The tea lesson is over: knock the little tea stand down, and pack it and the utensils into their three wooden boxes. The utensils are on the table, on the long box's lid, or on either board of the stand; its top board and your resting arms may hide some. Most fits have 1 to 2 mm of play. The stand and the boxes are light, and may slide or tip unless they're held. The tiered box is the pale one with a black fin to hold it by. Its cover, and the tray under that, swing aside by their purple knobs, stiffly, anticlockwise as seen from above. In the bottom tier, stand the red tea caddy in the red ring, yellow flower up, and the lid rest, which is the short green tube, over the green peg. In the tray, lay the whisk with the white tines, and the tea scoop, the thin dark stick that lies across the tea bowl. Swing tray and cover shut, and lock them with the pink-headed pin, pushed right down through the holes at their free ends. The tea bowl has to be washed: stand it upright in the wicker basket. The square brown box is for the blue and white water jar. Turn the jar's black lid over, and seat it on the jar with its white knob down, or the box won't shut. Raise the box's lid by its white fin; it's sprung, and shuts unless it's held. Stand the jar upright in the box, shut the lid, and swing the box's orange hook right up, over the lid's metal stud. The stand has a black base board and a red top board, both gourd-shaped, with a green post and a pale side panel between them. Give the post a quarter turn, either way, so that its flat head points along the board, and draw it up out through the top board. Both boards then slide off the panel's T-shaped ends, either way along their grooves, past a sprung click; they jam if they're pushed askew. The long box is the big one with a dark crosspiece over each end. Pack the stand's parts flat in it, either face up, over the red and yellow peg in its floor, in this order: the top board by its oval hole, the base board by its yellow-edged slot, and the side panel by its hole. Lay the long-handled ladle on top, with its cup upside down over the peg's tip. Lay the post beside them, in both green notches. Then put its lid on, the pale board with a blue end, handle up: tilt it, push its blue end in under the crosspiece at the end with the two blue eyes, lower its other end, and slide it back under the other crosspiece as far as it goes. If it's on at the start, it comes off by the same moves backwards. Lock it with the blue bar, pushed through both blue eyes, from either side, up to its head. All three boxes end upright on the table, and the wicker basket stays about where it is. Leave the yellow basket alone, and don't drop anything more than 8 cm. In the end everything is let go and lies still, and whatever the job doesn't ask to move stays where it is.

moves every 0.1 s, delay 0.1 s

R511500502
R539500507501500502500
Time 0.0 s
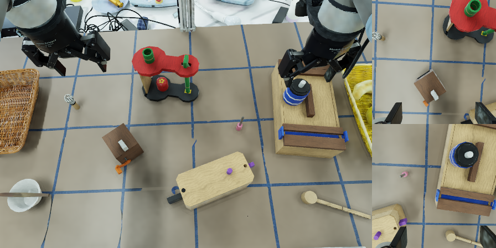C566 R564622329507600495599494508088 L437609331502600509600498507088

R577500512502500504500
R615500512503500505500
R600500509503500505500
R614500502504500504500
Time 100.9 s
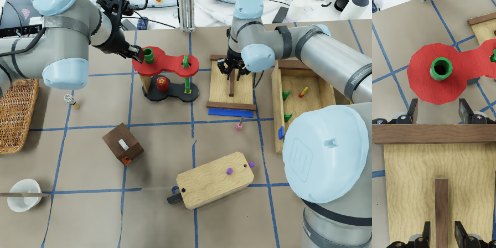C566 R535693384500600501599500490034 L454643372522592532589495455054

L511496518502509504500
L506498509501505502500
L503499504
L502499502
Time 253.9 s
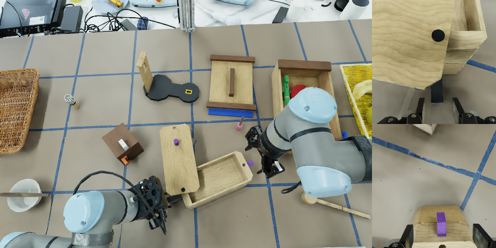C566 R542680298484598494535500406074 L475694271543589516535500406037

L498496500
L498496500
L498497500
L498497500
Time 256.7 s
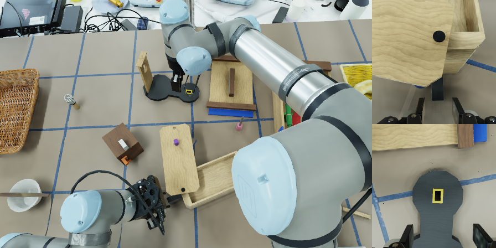C566 R484688376499600500482500402074 L474693271543589516535500406037

R483510506500503499500
R491506503
R496503501
R498502500
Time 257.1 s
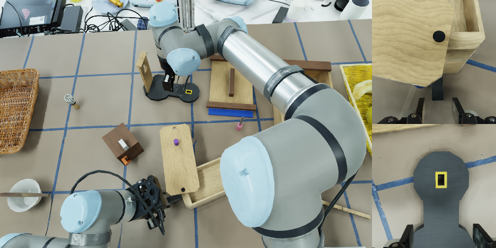C566 R478691378500600500478500402074 L474693271543589516535500406037

hold
hold
hold
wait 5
L489480505500500500540
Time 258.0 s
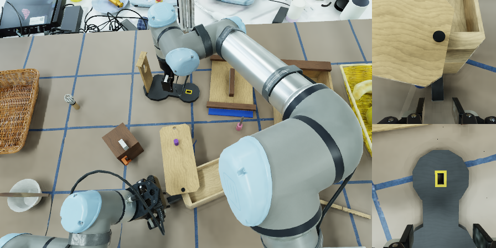C566 R478692378500600500478500402074 L474693271543589516535500406037

L479460511500500500540
L469441517500500500540
L462428520500500500540
L459422521500500500531
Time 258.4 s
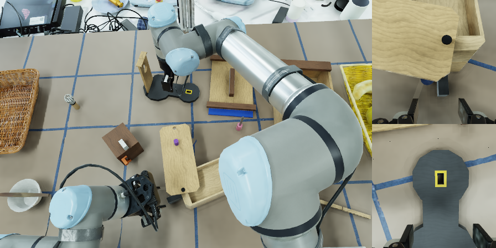C566 R478692378500600500478500402074 L470685274543589516535500406060

L468438515500500500516
L467437515500500500507
L466435516500500500506
L463428518
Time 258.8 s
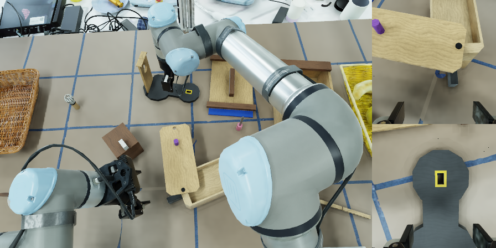C566 R478692378500600500478500402074 L461669278543589516535500406084

L470442515
L479459510
L488476505
L494487502
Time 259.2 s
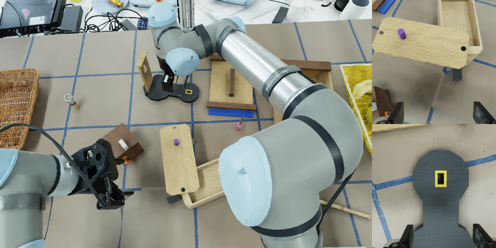C566 R478692378500600500478500402074 L454655282543589516535500406084

L497493501
L499496501
L499498501
hold
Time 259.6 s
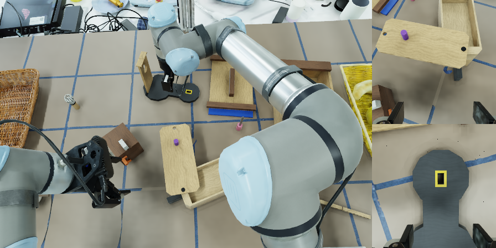C566 R478692378500600500478500402074 L453653282543589516535500406084

L500498502
L500494507499502499500
L501488515499504497500
L501481526498508495500
L501475538497511493500
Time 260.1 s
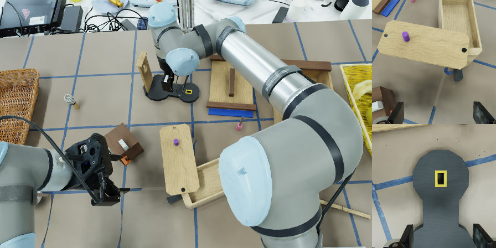C566 R478692378500600500478500402074 L453652284544589515534499406084

L501470551496514491500
L500468563495516489500
L499468576495518487500
L497472587496519485500
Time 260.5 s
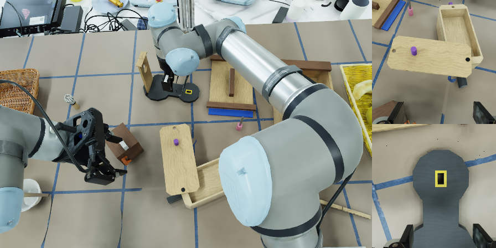C566 R478692378500600500478500402074 L453645295551586507523494403084

L495478598496519483500
L493486606497519481500
L492496612498519479500
L490508616499518477500
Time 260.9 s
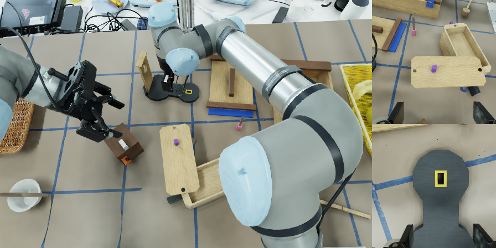C566 R478692378500600500478500402074 L452639317562578495506489401084

L489520618500516476500
L487532616501514476500
L487543612501512476500
L487552605502510477500
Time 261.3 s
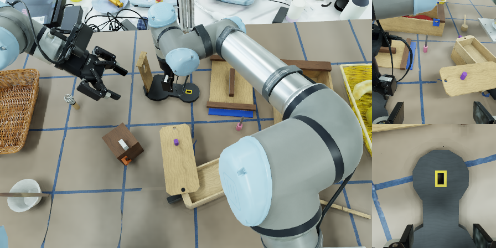C566 R478692378500600500478500402074 L450642345575564485489489401084

L487559597503508478500
L488563586503506480500
L489564575503504481500
L491562563503503484500
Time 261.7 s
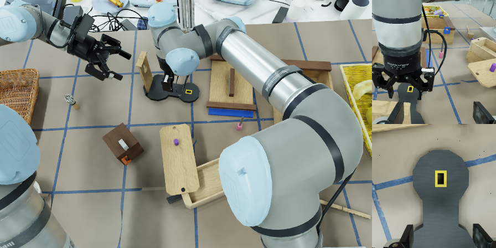C566 R478692378500600500478500402074 L447655369584550480480494402084

L492557551503502486500
L494548539502501489500
L495536528502500492500
L497523517501500495500
